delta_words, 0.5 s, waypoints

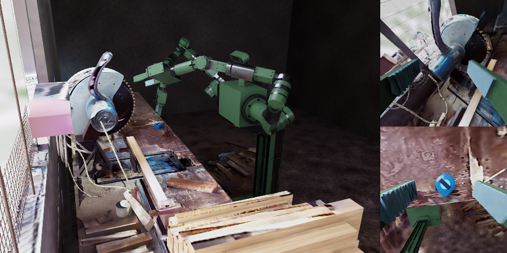R -212 670 2120, -21 98 -4, -20 0 98, 86. L -207 313 1435, -89 33 31, 43 40 81, 82. Base. Head 0 28. Camera 787, 0 34 94, 100 0 0

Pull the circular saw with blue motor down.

R right 0 tipaway 0 L left 119 up 99 away 68 tipnear 3 cw 5 tipleft 9 open 1 B500500500
